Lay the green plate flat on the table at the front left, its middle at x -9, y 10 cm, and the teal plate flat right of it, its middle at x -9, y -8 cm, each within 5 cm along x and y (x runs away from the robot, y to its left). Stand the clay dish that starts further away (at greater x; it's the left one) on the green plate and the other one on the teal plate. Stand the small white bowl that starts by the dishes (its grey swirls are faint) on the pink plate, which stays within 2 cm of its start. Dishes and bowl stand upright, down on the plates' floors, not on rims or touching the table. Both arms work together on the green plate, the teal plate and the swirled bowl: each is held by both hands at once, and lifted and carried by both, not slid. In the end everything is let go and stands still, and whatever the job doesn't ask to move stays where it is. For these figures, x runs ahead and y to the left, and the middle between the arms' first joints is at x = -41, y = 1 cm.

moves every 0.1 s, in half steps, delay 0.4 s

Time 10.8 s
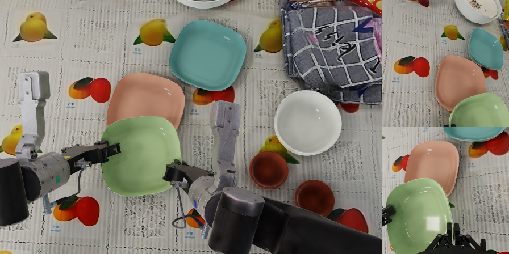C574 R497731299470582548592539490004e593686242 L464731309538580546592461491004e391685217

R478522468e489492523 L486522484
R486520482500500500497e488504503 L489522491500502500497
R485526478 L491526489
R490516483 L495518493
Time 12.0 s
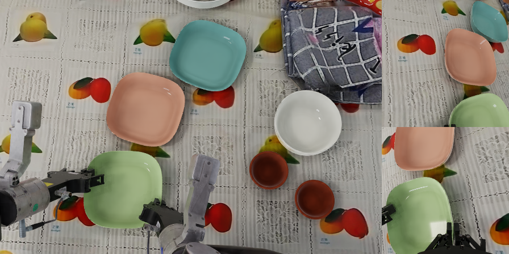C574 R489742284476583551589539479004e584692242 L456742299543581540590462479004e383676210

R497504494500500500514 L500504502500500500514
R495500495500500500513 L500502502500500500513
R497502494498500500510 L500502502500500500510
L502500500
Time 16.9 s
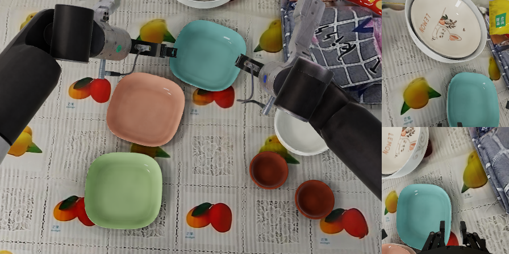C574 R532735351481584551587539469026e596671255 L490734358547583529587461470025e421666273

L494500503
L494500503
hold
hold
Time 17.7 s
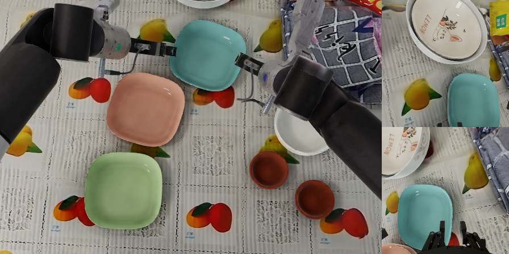C574 R532734351481584551587539469026e595671256 L490734359547583529587461470025e421665273

R494536515 L523534507
R497522508 L515518504
R499518506 L513514505
R499518508 L513514507
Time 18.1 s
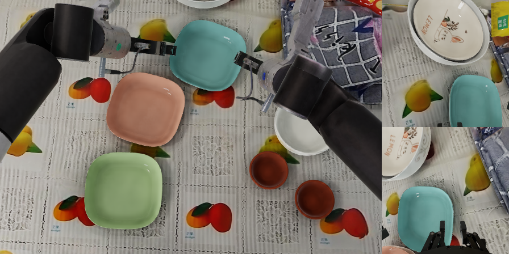C574 R531736353481583552587539469026e594671256 L490736360547583530587461471025e422665274

R497518506 L514516502
R497516506 L512512503
R499514506 L510512503
R498512504 L510510503
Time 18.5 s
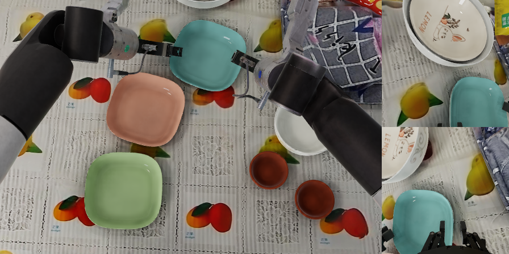C574 R531740355481584551587539469026e591672258 L493740362547583529587461471025e427666275

R498512504 L510510503
R499514506 L510510503
R500510502 L508506501
R500504500 L506502499
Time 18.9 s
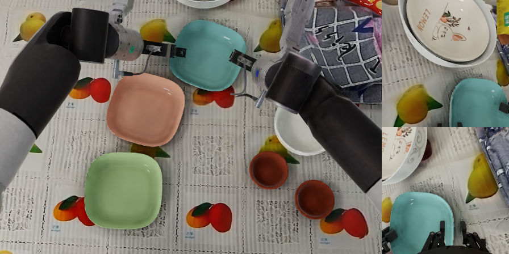C574 R530743357481584551587539469026e589673259 L494743362547583529587461471025e431666276

L504500500
hold
R502502498
R502502498
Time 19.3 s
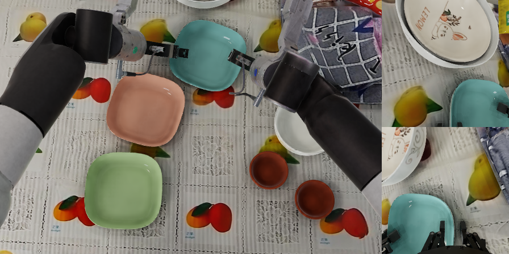C574 R530744358481584551587539469026e588673259 L495745363547583529587461471025e433666276

hold
R502502500500500500475 L500500500500502500475
R502502500500500500475 L500500500500502500475
R502502500500500500486 L500500500500500500486
hold
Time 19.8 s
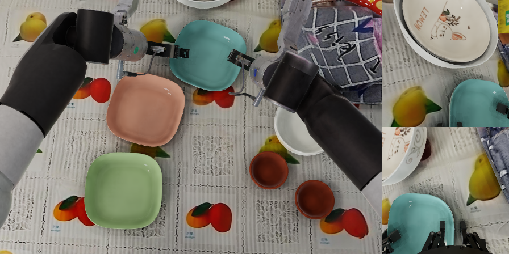C574 R529744358481584551587539469026e588673259 L496745363547583529587461471025e433666276

hold
hold
R500494500 L500492500
R500486500 L500484500
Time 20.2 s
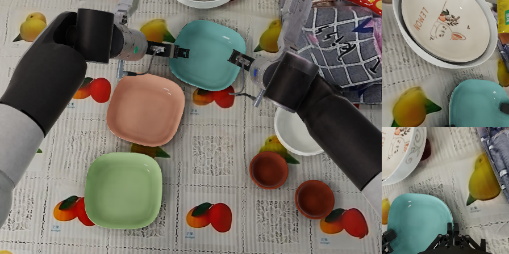C574 R530744358481584551587539469002e588673259 L496745363547583529587462470002e433665276

R502468498 L500466498
R502454496 L502452496
R501442490 L501442490
R500436484 L500436484
R501460490 L499460490
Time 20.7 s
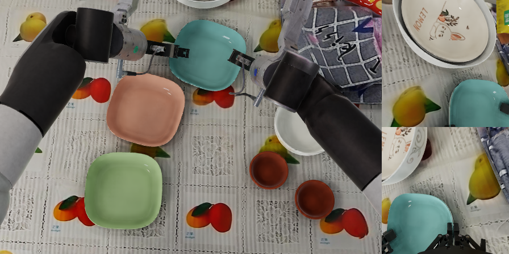C574 R530743357481584551587539469002e589673259 L496743362547584529587462470002e432665276

R500486500 L500486500
hold
hold
R491498477500498500499 L491498473500496500499
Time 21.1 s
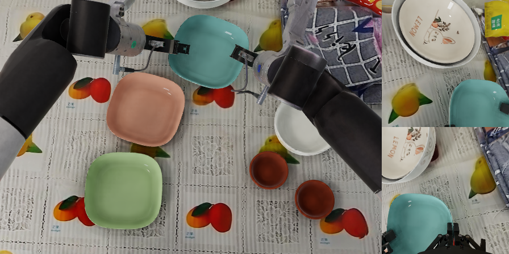C574 R530733355481584551587539469002e592671258 L496733360547584529587461470002e425665275

R484496453500494500499 L482496446500494500499
R481498444500490502499 L480500432500492500499
R485500443500490502499 L482500432500492500499
R487500443500490500499 L486500431500490500499
R489500443500490500499 L488500431500490500499
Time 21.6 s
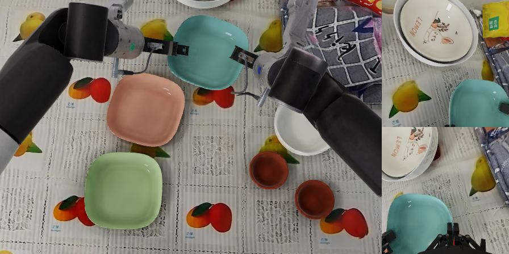C574 R529731352480584551587539470002e594670257 L495731356546583530588462472002e421667273

R492500445500490500499 L492502430500490500499
R494500444500488500499e522508467 L492502428500490500499
R495500444500488500499e522508465 L496500428500490500499
R497500442500488500499 L498502428500490500499
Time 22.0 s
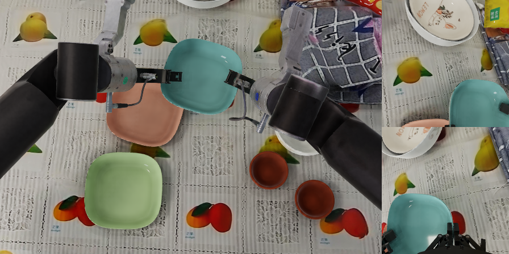C574 R526731341476583550589539477002e599671252 L492730343544583533590462478002e410673264

R499500444500488500499 L500502430500488500499
R500500446500488500499 L500502430500488500499
R499502444500488500499 L500502430500488500499
R501502443500488502499 L502502427500490500499e489522457
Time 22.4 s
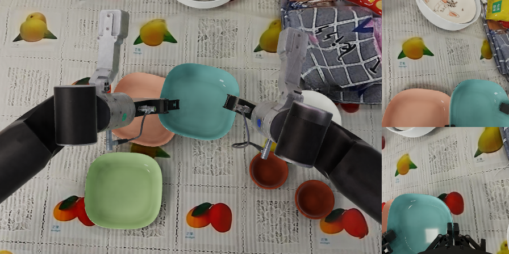C574 R525730329472583548591539484002e604671246 L491730329541583537591462485002e403676255

R501504443498488500499 L504504427498490500499e491522459
R503504443500488500499 L504504427498488500499
R504502445500488500499 L506504429500488500499
R507506443498488500499 L508508427500490500499
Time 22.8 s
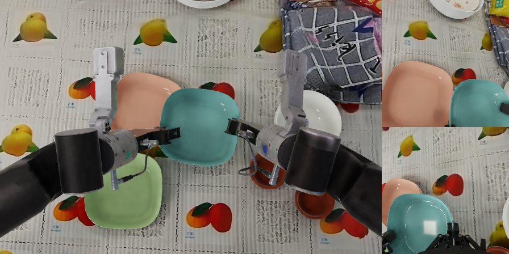C574 R525730318468583546592539492002e610669240 L491730315538583541592462493002e399679248

R508508445500488500499e522490461 L510510428500490500499
R509510443500488500499e519490459 L512512428498490500499
R513514442500490500499 L516514428498490500499
R518514446500490498499 L520516431498492500499
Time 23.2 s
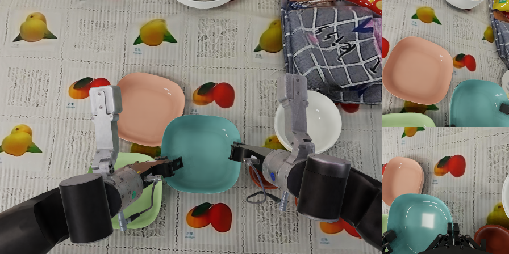C574 R525731307464583543592540500002e615666234 L492730301534583544592462501002e398683241

R520520447498492498499 L522522433498492500499
R519524454498492500499 L522524443498492500499
R514518468 L513520460
R510520479 L509522473
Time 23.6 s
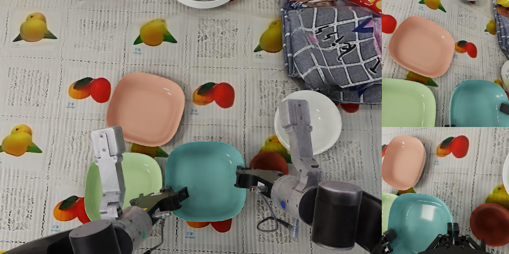C574 R527733296460582540591540508002e619663226 L494732288530583547592462508002e399687235

R508522483502498500499 L506524479
R508524483 L507526477500498502499
R505516489 L504516485
R504514496 L501516492
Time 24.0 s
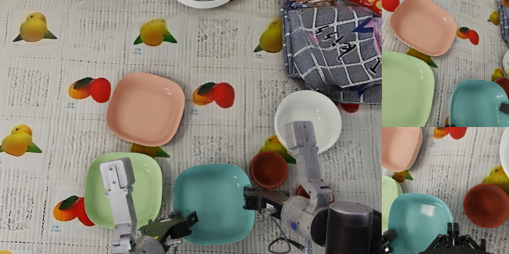C574 R530736289458583538591540512002e622659221 L498736278529583548591462512002e403691230

R502514500 L500516498
R500516500 L500518496
R500514500 L498516496
R500510500 L500512498
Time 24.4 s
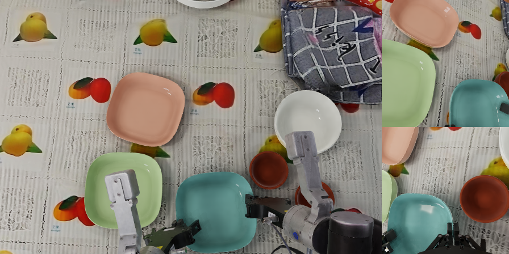C574 R531740286458583538591540513002e622659220 L499740275528583548592462513002e404693228

R500510500 L500512498
R500512500 L498514498
R500510500 L498512498
R500504502500500500515 L498506498500500500515
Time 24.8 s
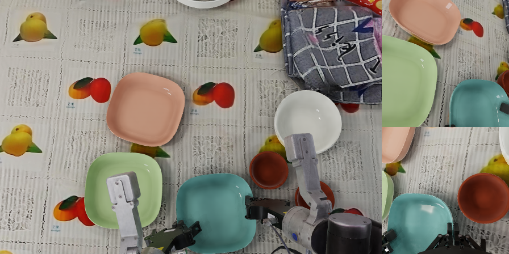C574 R531743286458583538591540513002e622660220 L499742275528583548592462513002e404693228

R500500502500500500515 L498502500500500500515
R498500500500500500511 L498502498500500500512
hold
hold
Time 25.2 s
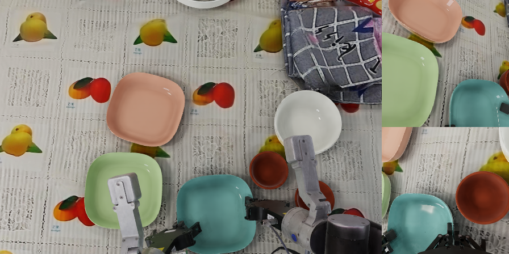C574 R531745286458583538591540513003e622661220 L499744275528583548592462513003e404693227

hold
hold
hold
hold
